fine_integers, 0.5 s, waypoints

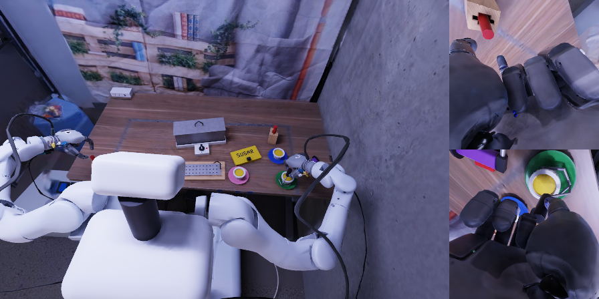R 399 -471 104, 8 -6 -99, -97 -25 -7, 19, tips -47 -150 237, -44 -176 237, -19 -135 144, 4 -133 147, 21 -137 140. L 378 535 169, 4 9 -100, 100 -8 3, 38, tips -83 142 217, -83 190 217, -35 142 114, -14 141 109, 7 145 107. Camera -238 -211 1100, 60 6 -80, 10 -100 0
39943,-47069,10443,-24725,19269,-1616,1875,-4725,-15003,23744,-4435,-17553,23696,-1882,-13518,14366,427,-13296,14654,2110,-13699,13984,37759,53473,16909,-22735,-21100,-1376,3838,-8316,14246,21719,-8256,19009,21736,-3505,14153,11354,-1370,14149,10946,723,14508,10704

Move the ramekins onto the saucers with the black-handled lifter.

35178,-44040,10523,-24797,19250,-1581,1004,-4736,-14968,23761,-4439,-17569,23702,-1883,-13520,14363,427,-13296,14654,2110,-13699,13984,37762,53475,16913,-22760,-21098,-1359,4016,-8309,14272,21716,-8255,19007,21736,-3507,14157,11348,-1369,14147,10949,723,14508,10704
